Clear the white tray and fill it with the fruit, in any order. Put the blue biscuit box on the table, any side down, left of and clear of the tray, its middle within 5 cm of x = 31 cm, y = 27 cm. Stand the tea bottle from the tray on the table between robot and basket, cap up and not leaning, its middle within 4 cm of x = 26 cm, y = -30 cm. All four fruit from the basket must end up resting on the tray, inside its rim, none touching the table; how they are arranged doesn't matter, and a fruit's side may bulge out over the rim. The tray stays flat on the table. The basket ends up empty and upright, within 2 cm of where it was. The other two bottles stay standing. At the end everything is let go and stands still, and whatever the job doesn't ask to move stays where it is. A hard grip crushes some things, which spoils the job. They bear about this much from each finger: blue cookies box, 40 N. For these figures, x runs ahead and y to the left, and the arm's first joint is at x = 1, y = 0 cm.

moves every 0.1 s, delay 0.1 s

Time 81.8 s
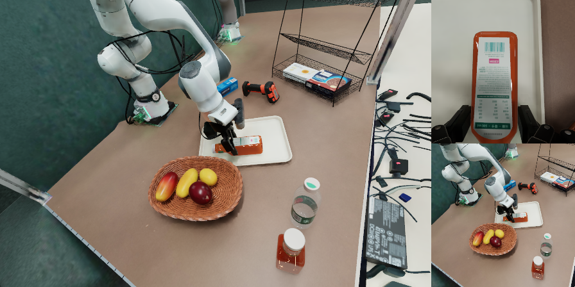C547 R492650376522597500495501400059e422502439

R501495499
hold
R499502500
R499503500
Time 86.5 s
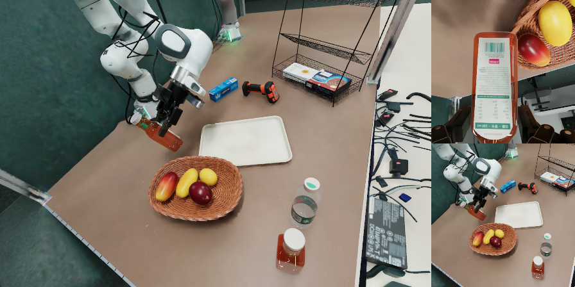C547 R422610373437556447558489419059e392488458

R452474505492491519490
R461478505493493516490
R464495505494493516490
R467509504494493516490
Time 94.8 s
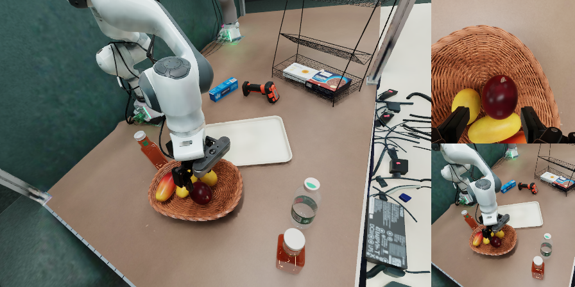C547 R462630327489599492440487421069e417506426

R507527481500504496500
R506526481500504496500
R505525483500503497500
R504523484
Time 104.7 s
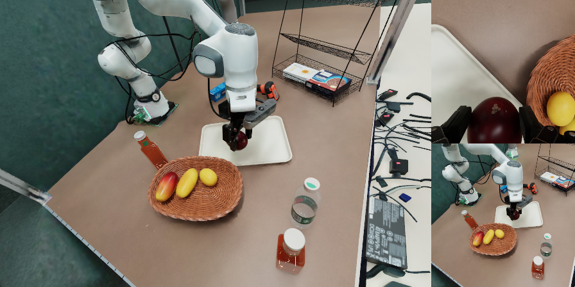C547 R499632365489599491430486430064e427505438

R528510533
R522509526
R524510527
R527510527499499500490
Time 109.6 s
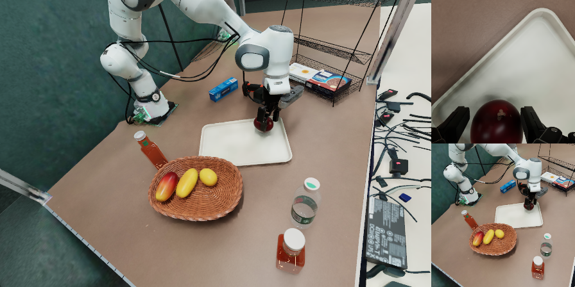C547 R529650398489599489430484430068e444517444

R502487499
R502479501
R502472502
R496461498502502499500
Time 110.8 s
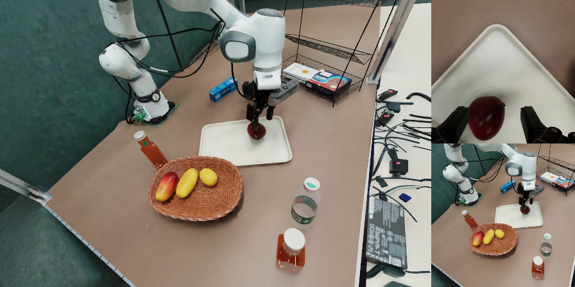C547 R519635385491599491426487434068e433508442

R471497489504501495500
R468496486504501495500
R467496485504501495500
R463496482504501494500
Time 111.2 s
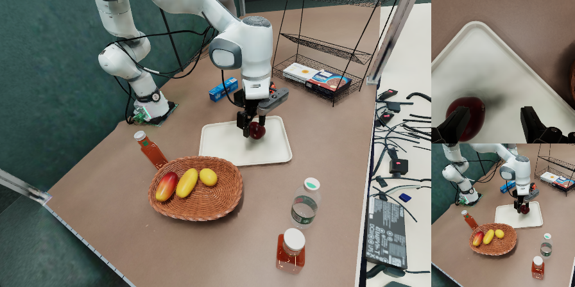C547 R510635378492600494425490435068e429506440

R471496487503501495500
R470496486503501495500
R469496485503501494500
R465496482503501494500
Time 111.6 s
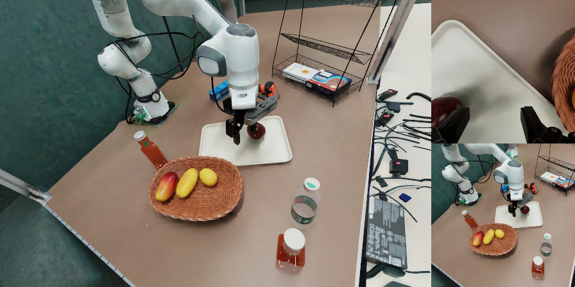C547 R501635371494600496424493436068e425504438

R471496487503501494500
R469495485503501494500
R469495484503501494500
R465495480503502494500
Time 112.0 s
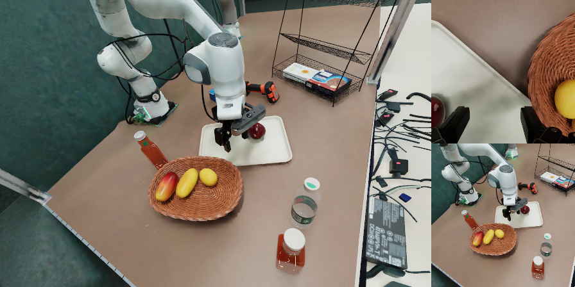C547 R492635365496600499423496437068e422503436

R473495486502501495500
R472496485502501495500
R471496484502502494500
R467496481502502494500
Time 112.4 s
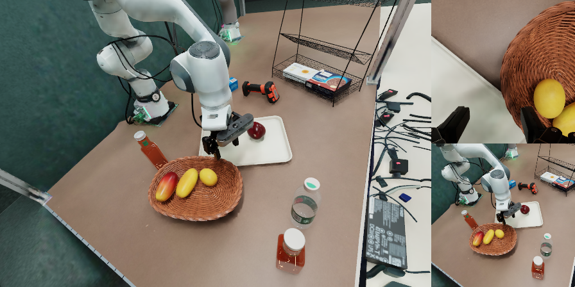C547 R483635358498600501421499438068e419502434

R473496486502501494500
R471496484502501494500
R472496485502502494500
R472497484502502494500
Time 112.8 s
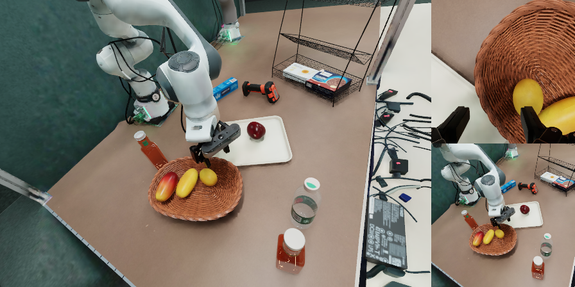C547 R474635350501600503420502440068e416502432

R474497486502502495500
R479502490502501495500
R485507494502501495500
R490510497502501495500
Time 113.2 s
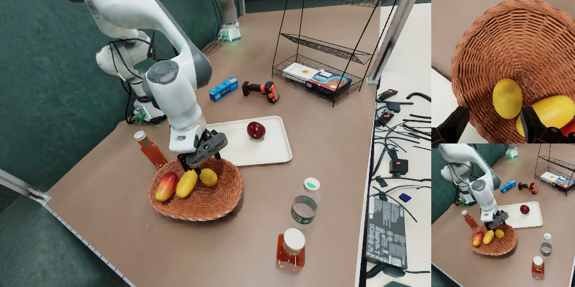C547 R467635345503600504419504441068e414502430

R493512498502501496500
R495513497501501496500
R496513496501501496500
R496512495500500496500
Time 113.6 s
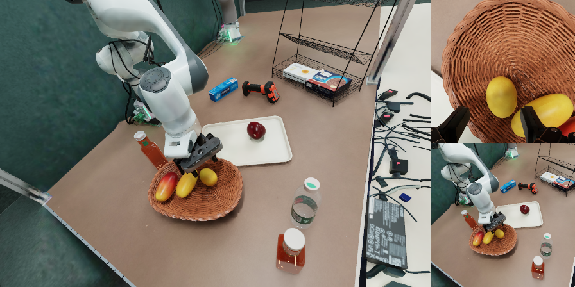C547 R464637345504600506419507442068e413503429

R496512494500500496500
R497511494500501496500
R499508495500501496500
R500506496500500496500
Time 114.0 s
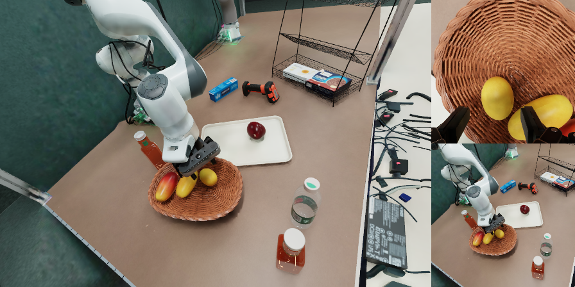C547 R462639344505600506418508443068e413504427

R502504496500500496500
R503504496499500496500
R503504496499500497500
R503504497499500497500
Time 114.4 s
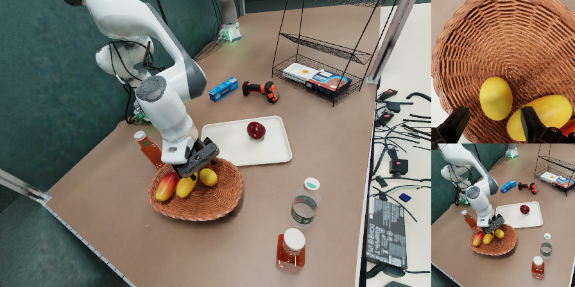C547 R462640343506600506418508443068e413504427

R501504498
R499503499
R498502499
hold
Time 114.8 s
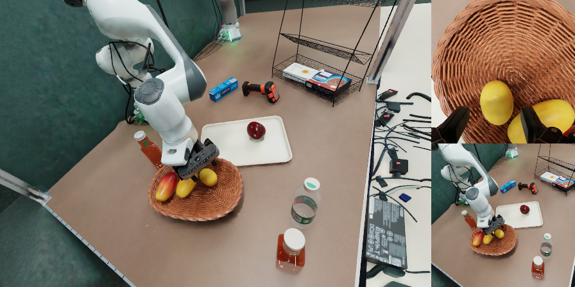C547 R463641343508599506419510443068e414504427

hold
R501499502
R501499502
R501499502
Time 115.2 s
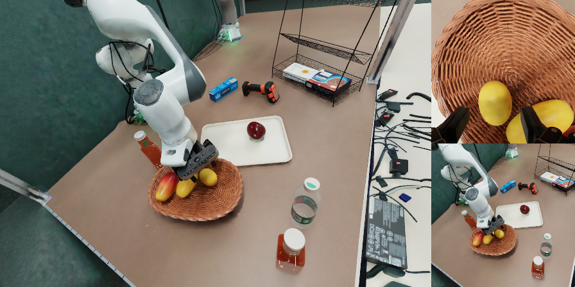C547 R462641342508600506419510443068e414504426

hold
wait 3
R502509500
R505520499
R505525499
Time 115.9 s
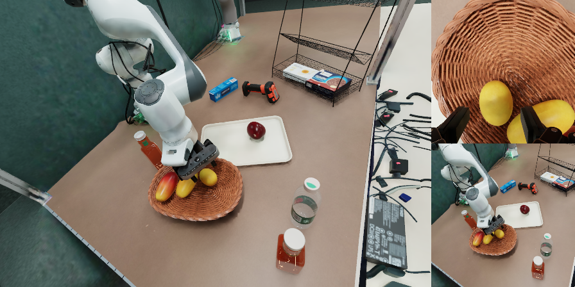C547 R463641343508600506419510443068e414505426

R505528499
R505527499
R506524499
R506522499
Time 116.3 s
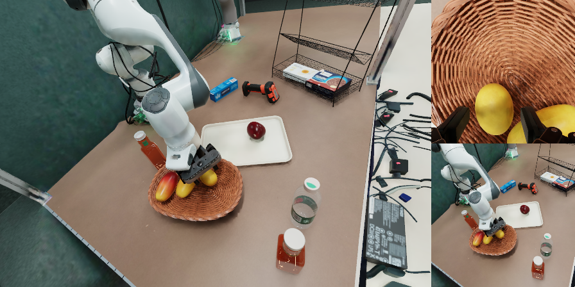C547 R463648343507600505418509443068e416507424

R507520499
R507515499
R506510500
R506506500501499499460
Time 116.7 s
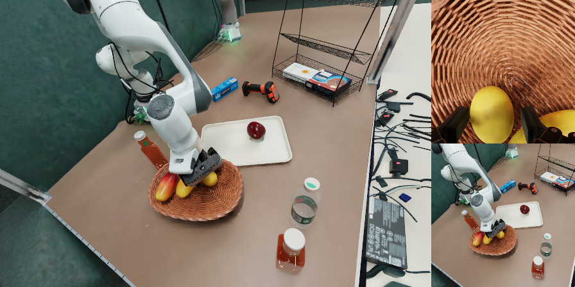C547 R463653344507600505418509443068e418509423

R505504500501499499460
R505503500501499499460
R505503500501499499460
R505497500501499499460
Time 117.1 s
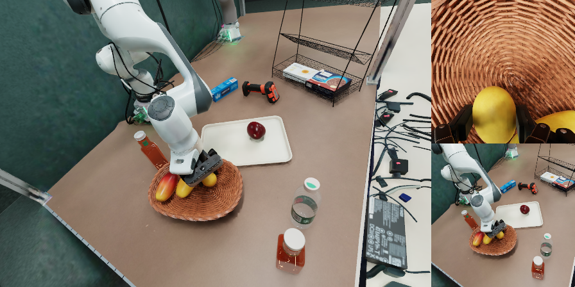C547 R463653344507600505418509443054e418509422

R505491500501499499460
R505483500501499499460
R505475500
R504476502
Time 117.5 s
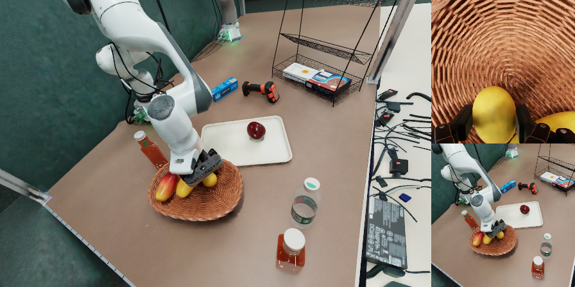C547 R463652343508600505418509443054e418509423

R502480503
R500486503
R499491503
R498494504
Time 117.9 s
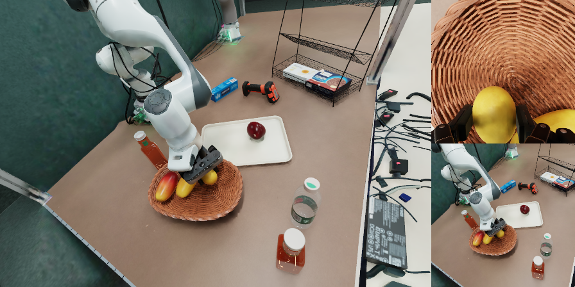C547 R464648343509599505418510443054e417507424

R498495502
R499495501
R499496500
R498498499
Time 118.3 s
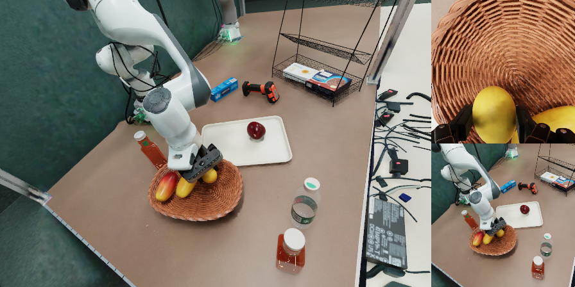C547 R464647344509599506419511443054e416507425

R498500499
hold
hold
hold
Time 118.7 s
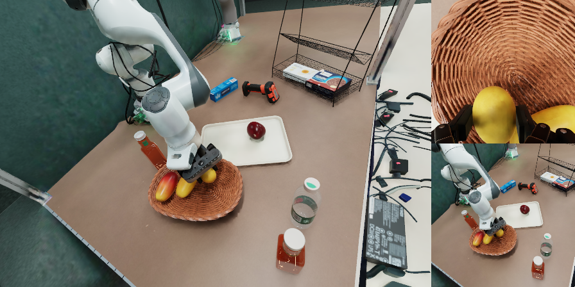C547 R464646344508599506419510442054e416507425

hold
hold
hold
hold
hold
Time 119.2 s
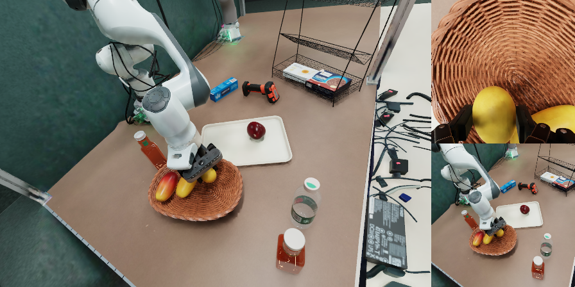C547 R464646344508599506419510443054e416507425

R500486500
R500471500498500502490
R513455505497500503490
R526443512496500504490
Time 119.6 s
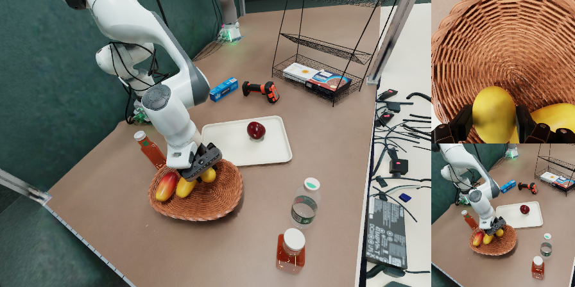C547 R464644343507600506419509443054e415506426

R538456519497500504490
R544474523497500504490
R544493522498500503490
R531503514498500503490
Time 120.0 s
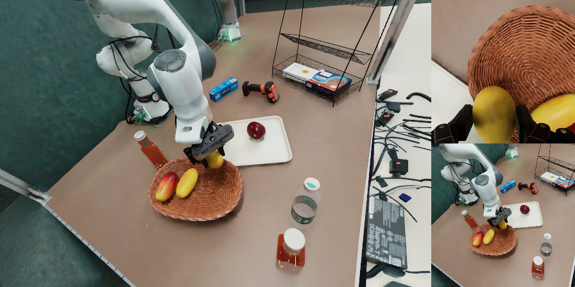C547 R475631349503600502418504443054e415501433

R531508511498500503490
R534510509498500503490
R541512510498500503490
R536511506
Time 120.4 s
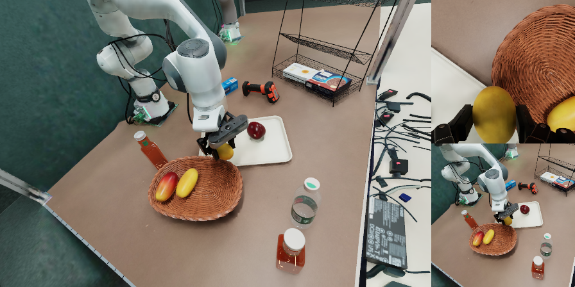C547 R483631355501600501418501443054e418502435

R539512508
R540512509499499503490
R544512511498499503490
R537511508498499503490
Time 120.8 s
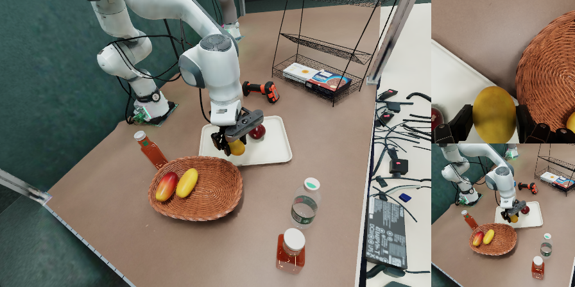C547 R494633360499600499418499443054e423504435

R539512510498499503490
R541512510498500503490
R545513512498500503490
R538511509
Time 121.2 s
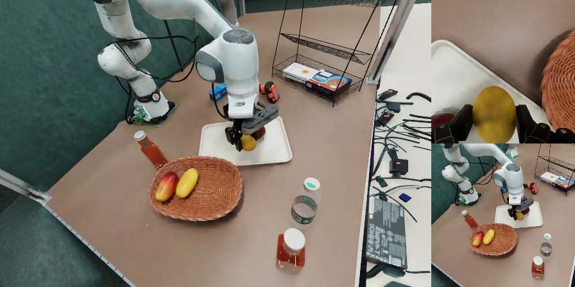C547 R504635364496600497418495443054e428507435

R539514509499499503490
R540516510498499503490
R545518511498500503490
R537517509498500503490
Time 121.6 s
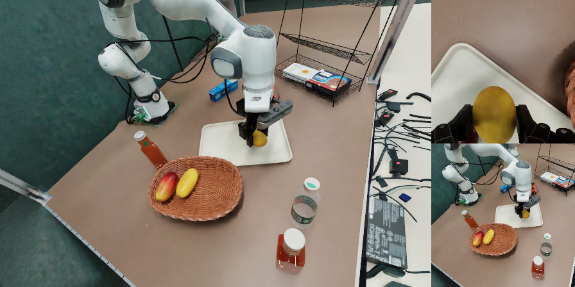C547 R514637369494600496418493443054e434512436

R532524507498499503490
R526529503498499503490
R522531501
R519529500
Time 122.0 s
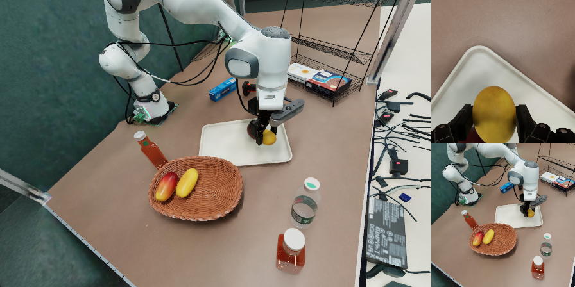C547 R522642373492600495418490443054e440517436

R516522499
R513519498
R511517498
R510516498498499501490
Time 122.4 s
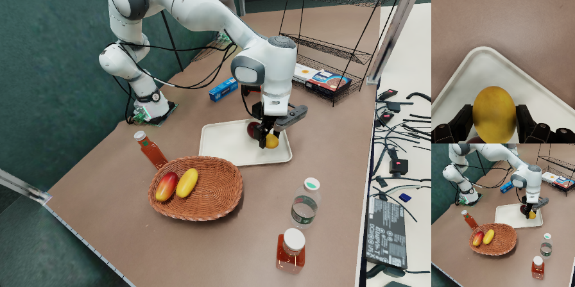C547 R524648373490599495418489443054e443521435

R510516498
R511517498
R511517498
R510517497
